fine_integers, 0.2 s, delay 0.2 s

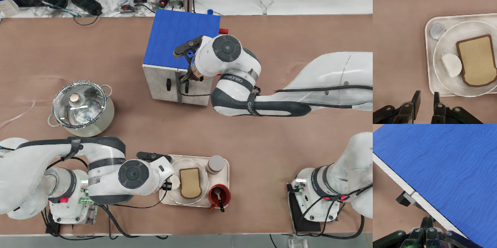R 389 11 279, 34 25 -91, 55 -84 -2, 1. L -16 138 153, 1 -3 -100, -14 -99 3, 21. Camera -89 23 1036, 35 0 -94, -1 -100 0
38912,1056,27910,-28141,-8338,-6127,57,-1570,13849,15294,31066,-2141,183,2062

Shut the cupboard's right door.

40281,1690,27106,-28370,-8394,-6278,6,-3790,13938,11666,31353,-1295,25,2000
